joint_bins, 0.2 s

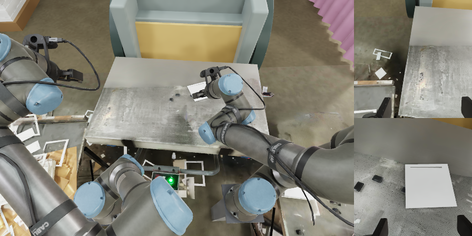R joints -54 -82 -136 -20 81 15, 486 -159 180, 53 17 -83, 31 -95 0, 88. L joints -45 -54 -109 -86 72 41, 371 363 431, 48 1 -88, 1 -100 -1, 88. Camera -105 -29 972, 50 1 -87, -2 -100 -2

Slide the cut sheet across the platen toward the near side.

129 127 127 130 127 129 255 128 128 128 128 128 128 255
